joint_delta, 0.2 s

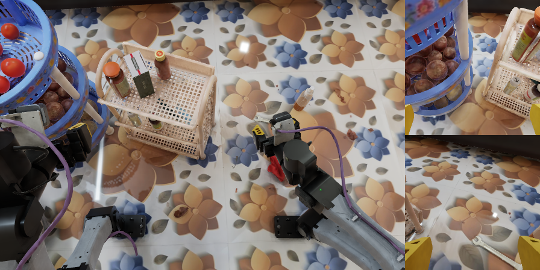R joints 39 47 32 -8 23 2, 276 -174 220, 91 22 -36, 28 -95 12, 70. L joints 8 54 102 -82 1 -1, 179 333 424, 83 10 -56, 13 -99 2, 93. Camera -26 23 987, 33 0 -94, 0 -100 0

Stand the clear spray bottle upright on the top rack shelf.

R216462446495168387501 L500500500500500500501
